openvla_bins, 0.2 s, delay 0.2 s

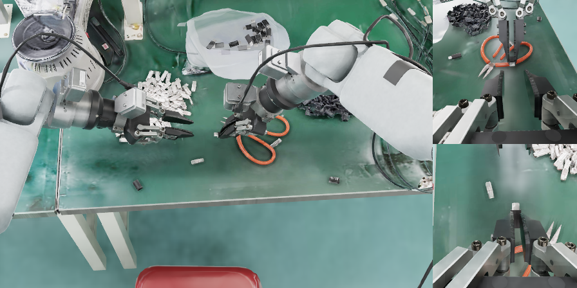R 14 -20 1150, -54 38 75, 1 -89 46, 10. L -52 -29 1126, 89 16 43, 6 89 -45, 20. Camera 1068, 0 -45 -89

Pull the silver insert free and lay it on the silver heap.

129 127 128 129 128 129 0 136 129 131 128 128 128 50
